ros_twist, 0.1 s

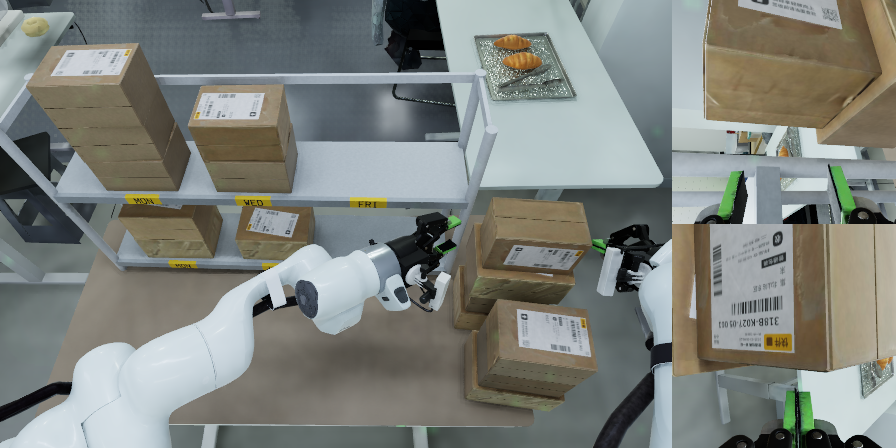R 446 -670 367, 75 27 -60, 64 -8 76, 0. L 487 -396 354, 52 -82 -23, -34 4 -94, 54. Camera -7 -210 1118, 56 6 -82, 2 -100 -6

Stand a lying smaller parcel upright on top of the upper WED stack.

right_twist: {linear: {x: 0.030, y: 0.042, z: -0.025}, angular: {x: 0.00, y: 0.00, z: 0.00}}
right_gripper: {position: 0.000}
left_twist: {linear: {x: 0.014, y: -0.032, z: -0.028}, angular: {x: 0.00, y: 0.00, z: 0.00}}
left_gripper: {position: 0.054}
